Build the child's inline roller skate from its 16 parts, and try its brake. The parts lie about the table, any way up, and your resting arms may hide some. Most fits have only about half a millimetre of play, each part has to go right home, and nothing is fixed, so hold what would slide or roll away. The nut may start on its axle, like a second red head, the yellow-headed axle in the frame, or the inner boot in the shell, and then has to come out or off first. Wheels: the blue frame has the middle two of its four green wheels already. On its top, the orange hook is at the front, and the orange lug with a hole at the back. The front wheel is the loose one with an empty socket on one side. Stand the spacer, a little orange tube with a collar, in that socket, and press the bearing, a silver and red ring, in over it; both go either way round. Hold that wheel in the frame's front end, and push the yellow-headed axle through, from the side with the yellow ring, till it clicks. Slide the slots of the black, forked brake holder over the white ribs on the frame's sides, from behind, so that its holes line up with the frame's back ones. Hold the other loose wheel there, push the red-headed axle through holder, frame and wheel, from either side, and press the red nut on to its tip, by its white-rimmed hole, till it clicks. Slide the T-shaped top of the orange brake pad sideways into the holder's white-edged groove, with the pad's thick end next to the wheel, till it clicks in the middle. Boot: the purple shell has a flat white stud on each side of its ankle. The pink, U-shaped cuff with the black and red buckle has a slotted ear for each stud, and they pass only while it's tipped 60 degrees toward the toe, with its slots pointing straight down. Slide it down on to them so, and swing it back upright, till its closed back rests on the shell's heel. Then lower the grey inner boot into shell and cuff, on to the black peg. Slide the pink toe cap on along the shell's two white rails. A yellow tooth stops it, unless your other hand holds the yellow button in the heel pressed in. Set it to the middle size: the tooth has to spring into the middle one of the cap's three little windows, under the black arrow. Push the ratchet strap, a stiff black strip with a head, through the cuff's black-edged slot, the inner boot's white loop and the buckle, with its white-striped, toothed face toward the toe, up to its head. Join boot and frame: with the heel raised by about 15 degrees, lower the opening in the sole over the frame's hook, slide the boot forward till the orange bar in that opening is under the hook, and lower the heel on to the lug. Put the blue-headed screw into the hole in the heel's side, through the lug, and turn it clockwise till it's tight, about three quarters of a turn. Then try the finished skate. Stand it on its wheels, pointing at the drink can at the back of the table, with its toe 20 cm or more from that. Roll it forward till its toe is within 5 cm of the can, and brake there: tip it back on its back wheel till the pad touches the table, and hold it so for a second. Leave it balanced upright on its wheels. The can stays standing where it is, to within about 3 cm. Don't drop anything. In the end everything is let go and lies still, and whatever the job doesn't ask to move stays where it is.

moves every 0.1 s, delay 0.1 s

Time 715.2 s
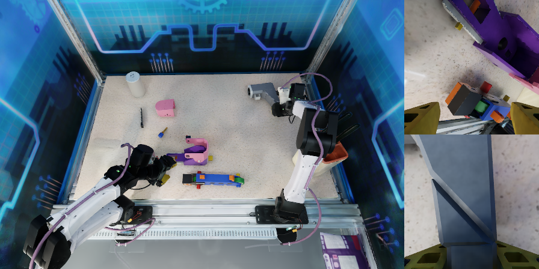C561 R592738418491584554599500516027 L471723331560573532551434556060

R500472501504499499490
R499472501504499499490
R500474502505499499490
R500479504505500499490
R500488504503500500490
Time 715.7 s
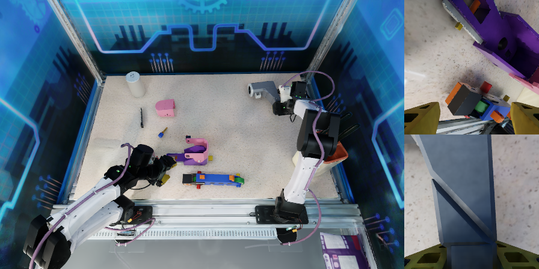C561 R592733418492583556599499516027 L471723331560573532551434556060

R500498502
R499503500
R499505499
R499505499
R499505499
R499505499
R499504499
R499504499
R499504499
R499504499
R499503500 L503490510504502501516
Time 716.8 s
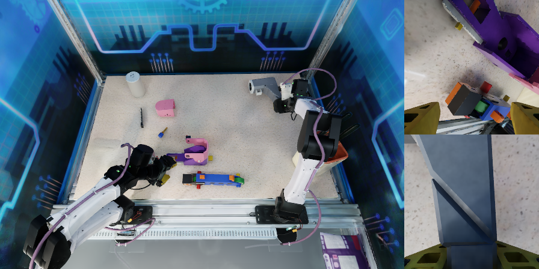C561 R593730419492581558599498516027 L471723331560573532551434556060

R500501500 L507481519508505502516
R491498496502500503490 L511470529513507502509
R483495492503500505490 L513463534516509503500
R478493490504500507490 L512464532517510502500
R471485488507500510490 L513464533517510503500
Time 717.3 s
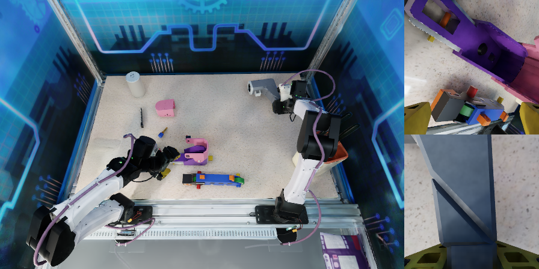C561 R590732417491582556599500516027 L473716339560573534556432548076

R469475490511500511490 L513464533518511503500
R466470491513501512490 L515462534518511503500
R474473496512500510490 L511470526515509502500
R472474496512501511490 L511470526515509502500
R470475493512501513490 L511469528515509502500
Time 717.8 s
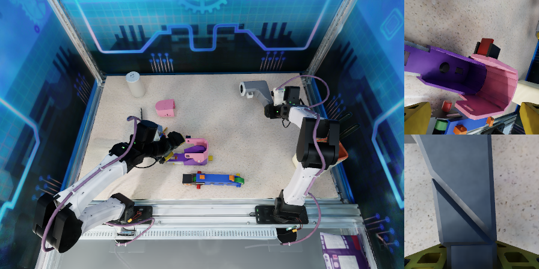C561 R579728411482578560598510517027 L477705350561569539563428530076

R464475487512501515490 L514463533517510502500
R470475492511501512490 L512469526514509501500
R470472494513501513490 L512469525515510501500
R469472494514501513490 L513468526515511502500
R463473488514501515490 L515462532516511502500
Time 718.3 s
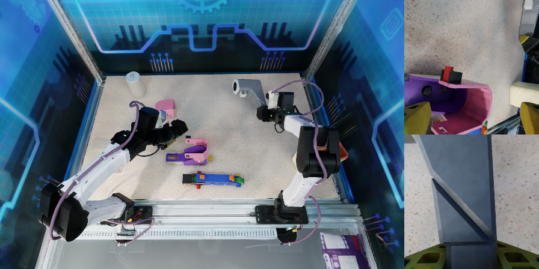C561 R567724406473570566596522517027 L481696360562565544568427513076

R470474492512501512490 L513468525514510501500
R470472494513501513490 L512470523513510501500
R470470494514502514490 L513471523513511502500
R465470489514502515490 L515465529515512502500
R473473492512502512490 L512472521512510502500
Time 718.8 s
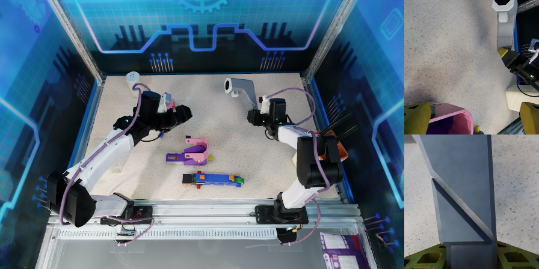C561 R554720399463560571592534519027 L485684371564559548570429494076

R474470494513503513490 L511474520512510502500
R474469494514504514490 L512474521511511503500
R468469489515504515490 L514469527513511503500
R478472493513504512490 L511476519510509502500
R480469495514506512490 L510480515509509503500
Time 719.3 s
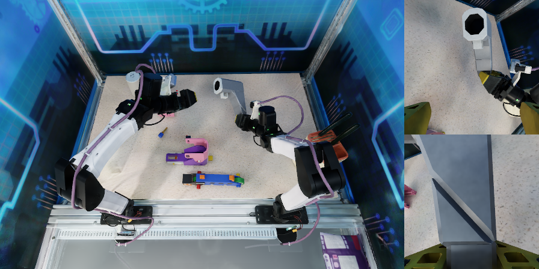C561 R539716392453549573585546524027 L489672382568553551570433476076

R479467495515507514490 L510482516509510503500
R474467491515507515490 L511478521510510503500
R482471494513506512490 L508485514507508502500
R488469498513507511490 L507490509505507502500
R492469500513508511490 L507494506503506502500
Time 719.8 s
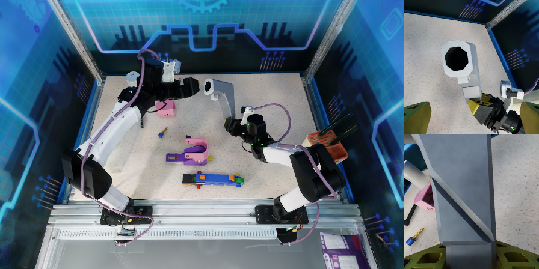C561 R527712387447538576579555527027 L492664390570549552570439464076

R491471498513507511490 L508494508503506501500
R491473496512506510490 L508495508503505501500
R497476499511506508490 L506497505502505501500
R500478500510507507490 L506498504501504501500
R501481500509506507490 L506499503501504500500
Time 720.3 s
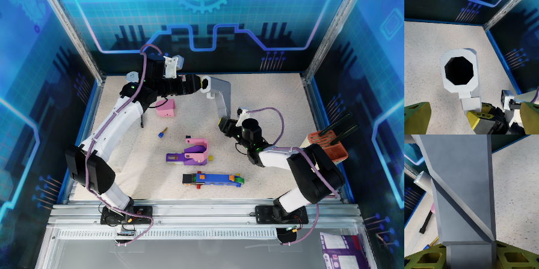C561 R520707385446528579574560529027 L494662393571548552570442459076

R500483499508506506490 L507501503500503500500
R501485499507505506490 L507502503500503500500
R501486499507505506490 L508501504501503500500
R501487499507505506490 L509500504501503500500
R502489500506505505490 L508498503501503499500
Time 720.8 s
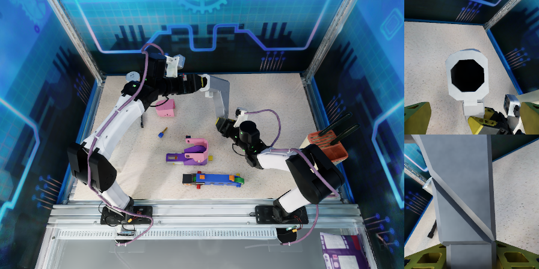C561 R517704383445523581572562531027 L494663394571549551570442459076

R504491501505505504490 L507497502501503499500
R507494503504505503490 L506497501501503499500
R508495503504505502490 L507497501502503499500
R507495502504504502490 L507497500501503499500
R507495502504504502490 L507497501501503499500
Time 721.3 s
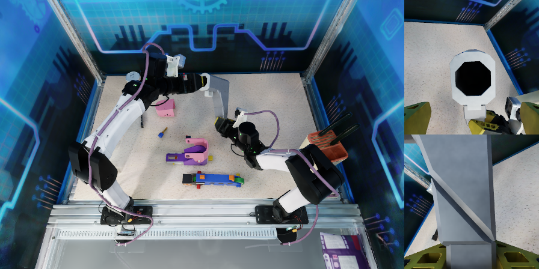C561 R517703383446521582571563531027 L495663394571549551570442459076

R506495502504504501490 L505497501501503499500
R504496502503503501490 L504498500
R502497502 L502499499
hold
hold
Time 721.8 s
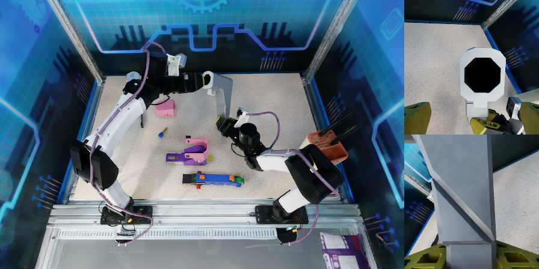C561 R519701384449517584571563531027 L496663395572548550569441457076

R500502499
R500502499
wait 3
L505501502501499500500
L510502504
L514503506502499501500
L515503508502498502500
L512503509502497502500
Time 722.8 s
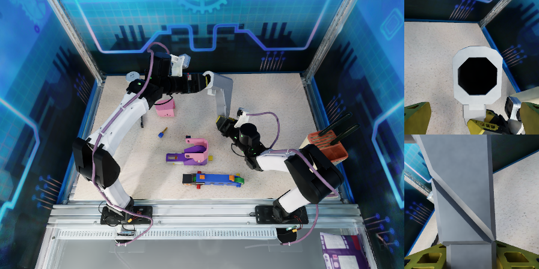C561 R519701384449517584571563531027 L500664395573548548568442455076

L509502510503496501500
L507503510502496501500
L506503510502496501500
L504502509501496500500
L504502508501497500500
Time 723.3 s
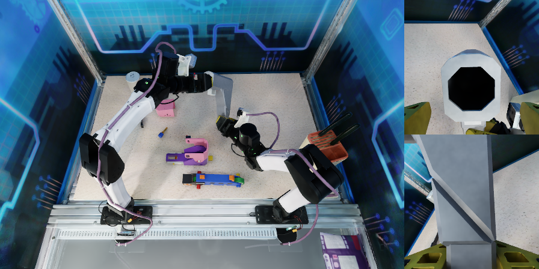C561 R519701384449517584571563530027 L504666397573548549568443454076

L504501508501497500500
L504501508501497500500
L505503507501497500500
L505503507500496500500
L504502507500496500500
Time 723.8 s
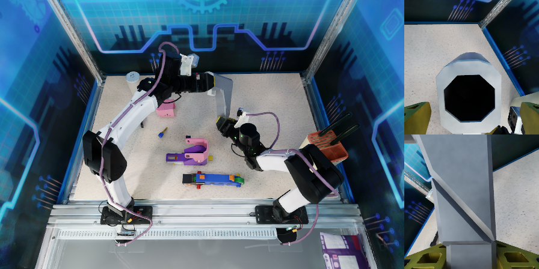C561 R519702384449518584571563530027 L506667399573548549568444454076

L502501506500496500500
L500500505500496500500
L499499505500496499500
L499499504500496499500
L499500504500496499500
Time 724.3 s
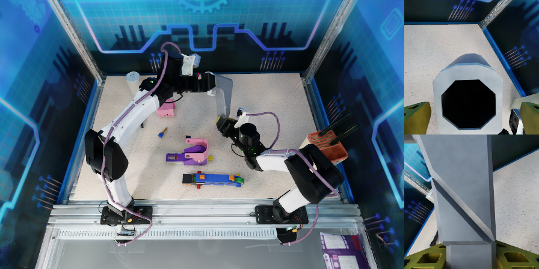C561 R519702384449518584572563530027 L507667399573548549569444454076

L499501503
L500502502
L500503501
L499503500
L499504499
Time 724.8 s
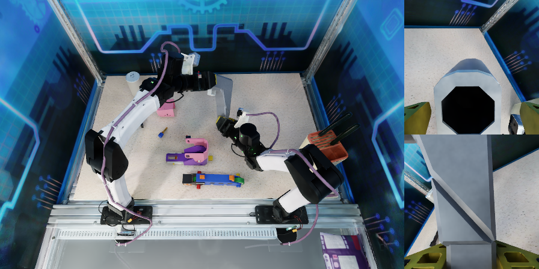C561 R519702384449518584572563530027 L507666400572547552569443455076

L499504499
L500504499
L500504499
L500505499
L499506500
L500506501
L500505502
L500502502
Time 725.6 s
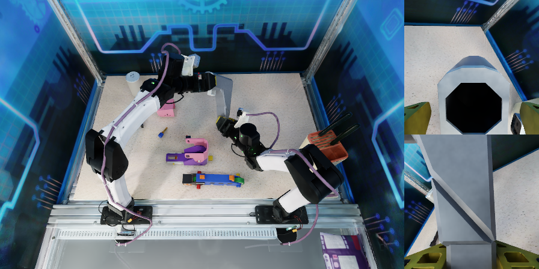C561 R519702384449518584572563530027 L507668400571548551570443456076

L499502502
L499501502500500501462
L499501502500500501462
L499501502500500501480
L500500501500501500487
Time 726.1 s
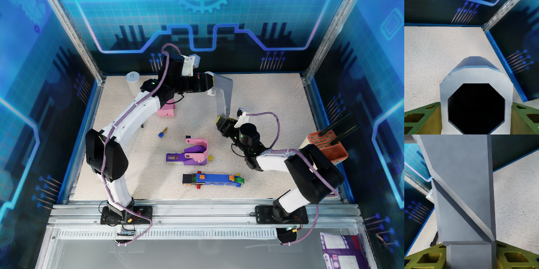C561 R519702384449518584572563530027 L506669401571548552570443456052

L500500501500501500487
L500501501500501500487
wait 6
R499498500 L501498499
R499498500
R499498500
R499498500
R499498500
R499498500
hold
R499498500501499500517
R499498500501499500517
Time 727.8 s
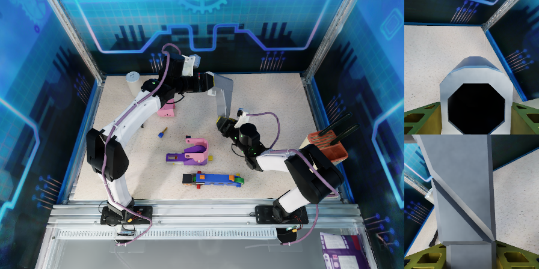C561 R519702384449518584572563530029 L507669401572548551569443456052

R499499500500499501513
R499505500 L499496500
R500506501 L499494500
R500506501 L500495500
R499506500 L500495499
R498506500 L500495499
R503505492 L499495500
R508503486 L500495500
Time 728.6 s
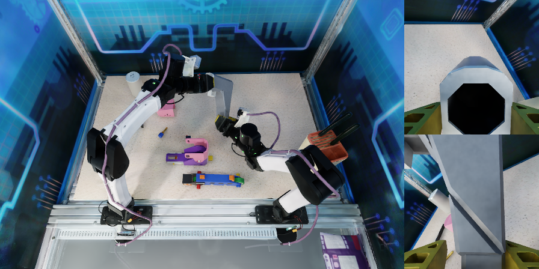C561 R519700384449516584571563532041 L507670401571549550570444455052

R508503485 L500495500
R510503483 L500495500
R510504484 L498495501
R510504483 L498495502503498501490
R510505485 L498495502503498501490
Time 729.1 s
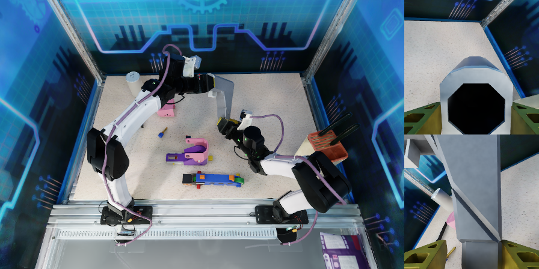C561 R521699380448515584570563532041 L507670400573549548568442456052

R509505487 L498495503503498501490
R508506487 L497495503503499501490
R508506487 L498495502503499501490
R508506487 L499495501
R507508489497501498500 L500495500
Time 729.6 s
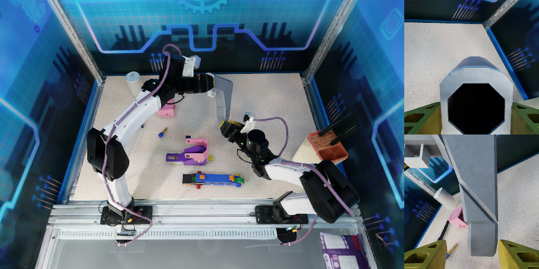C561 R523697376448514584570564533042 L507671401571549551570444457052

R506513491496501497500 L501495499
R504516493495501497500 L501495498
R504516494495501497500 L502496497
R504515494496501497500 L502497497
R503515494496501497500 L501497498
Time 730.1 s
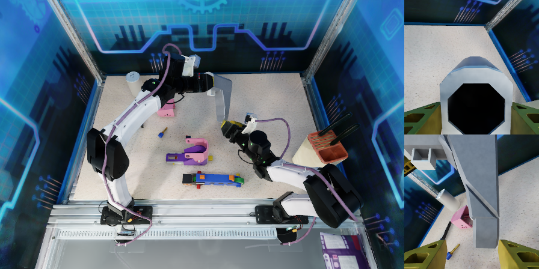C561 R524696375448513584570564533042 L506670401570549552571445457052

R503512496497501497500 L501497498
R502507498498502498500 L501497498
R502502500 L502497497
R502500501 L501497498
R503500502 L501498499
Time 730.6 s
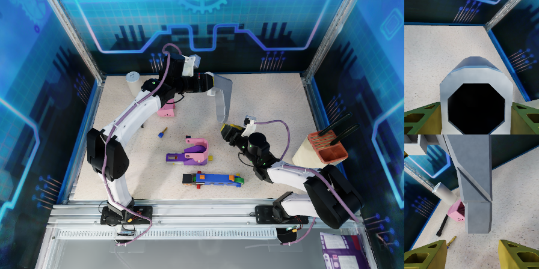C561 R524699373447517583571563532042 L506670401570549551571444456052

R503500502
R502500501
hold
hold
hold
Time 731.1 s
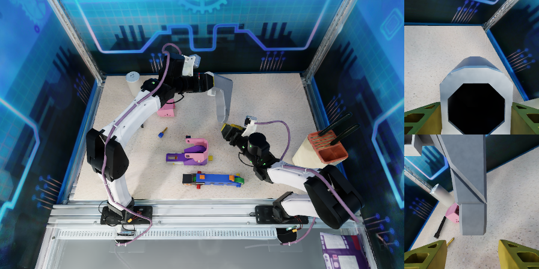C561 R525700373449517584572563531042 L507669401571549551570444456052

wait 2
L496499501503500503490
L492497502507501507490
R500504497498496498460 L488495502511502511490
R500509495497493496460 L483494502514502515490
R500515492495488493479 L476495502516501519490
R500521490493484490500 L471498502516500523490
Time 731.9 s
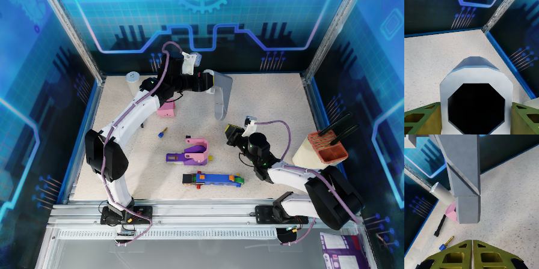C561 R525700373448519583572562531000 L506666401570547554571454447052

R499526487492480487500 L467502502516500525490
R497528483491478486500 L464505502515500527490
R495528482491476486500 L461510499513501529490
R494526482491475487500 L459513497511501531490
R494520484492476488500 L455518492508503532490
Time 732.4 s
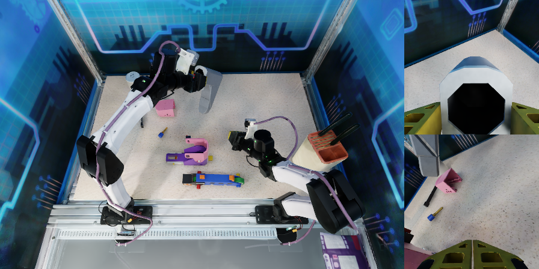C561 R528711369438536570574555537000 L497661401561549562576485437052

R493515487493478490500 L453522488505503532490
R493511490495481492500 L451528482500504531490
R494511491495484493500 L451534476496505530490
R495508494496487495500 L458539477493504526490
R495502497497491498500 L461547473488504524490
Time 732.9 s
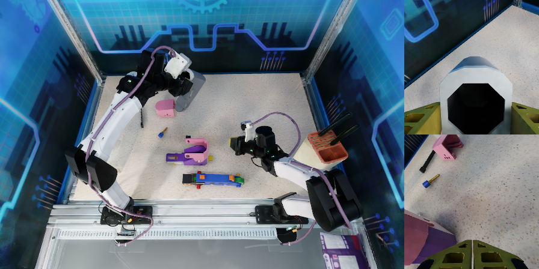C561 R528718364432549554573550547000 L484661396550558564572514432052

R495498500499493500500 L462554469484504522490
R495496501499495501500 L461557466482504522490
R496495503500496501500 L462557460479505520490
R496495503500496501500 L465555456478505518490
R497495503500497501500 L467554452476506516490
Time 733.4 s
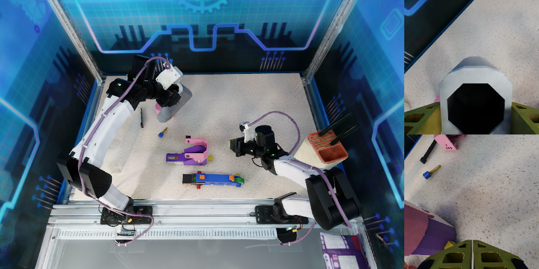C561 R527719363430551550571549550000 L473669388542571556565520426052

R497497501 L475547461479505512490
L478545457478506511490
L480546453477508511490
L480547448475509511490
L481546442474512511490
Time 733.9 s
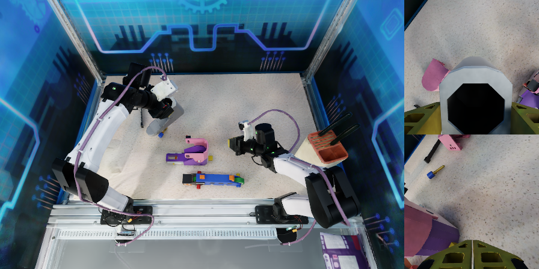C561 R526718363428550548570550552000 L467677377537582544558516420052

L483545438473515512490
L486539447476512510490
L489535450478516511490
L493532451480519511490
L496530452482524513490
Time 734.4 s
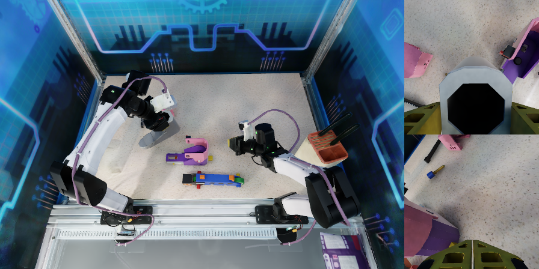C561 R526718363428550548570550552000 L464683366535589528545510411052

L499528454483526513490
L501525459485527513490
L500523465487526513490
L500521471488523513490
L500522475488520513490
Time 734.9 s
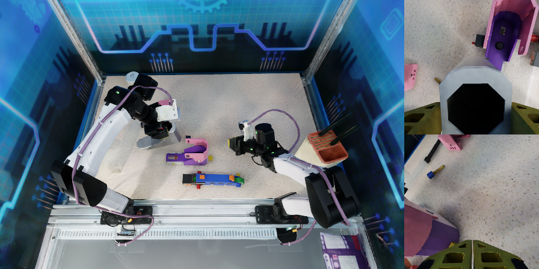C561 R526718363428550548570550552000 L467684358534592517517512402052

L500524477487515512490
L498526479487511512490
L496525481487507511490
L496525482487504511490
L496525483487503511490
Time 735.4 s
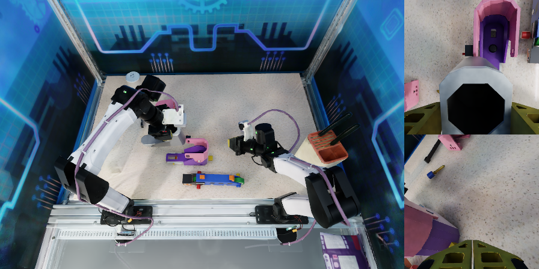C561 R526718363428550548570550552000 L472685357534593514501514401052

L497526483486502511490
L497525484486501510490
L495524485486500509490
L493522485487500509490
L492521485487499509490
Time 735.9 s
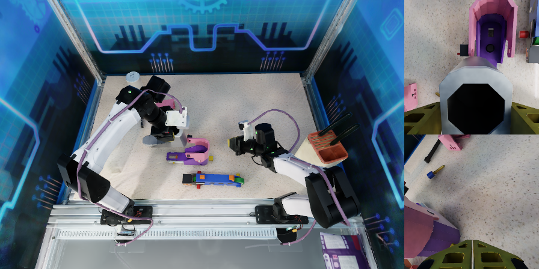C561 R526718363428550548570550552000 L473686356532594512498514401052

L492521485487499508490
L492521485487499508490
L492521485487500508490
L492520485488500508490
L492515485490500507490
L492509486492500505490
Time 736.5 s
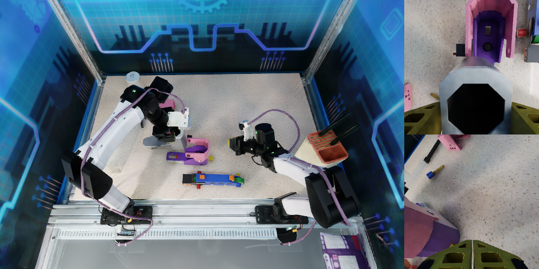C561 R526718364428550548570550551000 L474690355529595507498508400052

L492506489494499504490
L493505493496499503490
L495504496498499502490
L497504498
L498502500
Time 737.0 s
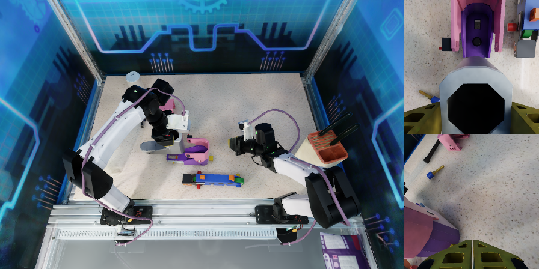C561 R526718364428550548570550551000 L472691353526596502498503400052

hold
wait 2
L505504501500501500490
L509509501500502500490
L512514502500503500490
L516518504500504499490
